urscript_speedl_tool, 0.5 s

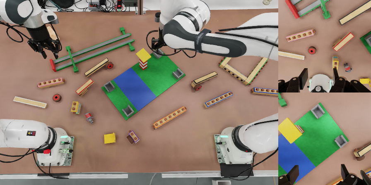R 131 733 503, 9 100 1, 100 -9 2, 87. L -454 716 467, -4 95 -30, 100 4 -2, 53. Camera 1036, -1 94 35, 100 1 0

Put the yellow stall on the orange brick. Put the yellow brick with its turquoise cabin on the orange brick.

speedl(in_tool([-0.062, -0.089, 0.024, 0.01, 0.03, 0.00]), a=5) # right
rq_move(0) # right
speedl(in_tool([-0.019, 0.012, 0.055, -0.01, -0.06, 0.03]), a=5) # left
rq_move(98) # left
